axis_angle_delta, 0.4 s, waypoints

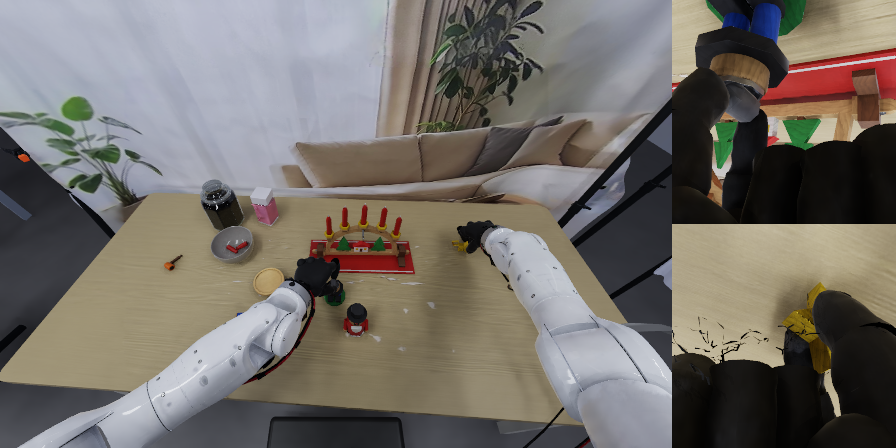R 610 -440 26, 11 28 -95, -95 30 -2, 11, tips 16 -139 197, 21 -147 186, -4 -128 129, 4 -129 100, 23 -132 101. L 448 -5 82, 6 -65 -76, 100 3 6, 17, tips -9 147 192, 0 163 182, -21 138 96, -6 135 87, 11 128 81. Camera 90 -17 708, 67 1 -74, 1 -100 -1

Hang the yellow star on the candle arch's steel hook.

right position: -0.3 0.1 0.6; rotation: 0.05 1.00 0.00 0.7; gripper: 0.0
left position: 0.0 0.0 0.3; gripper: 0.0; little: 0.0 0.0 0.0
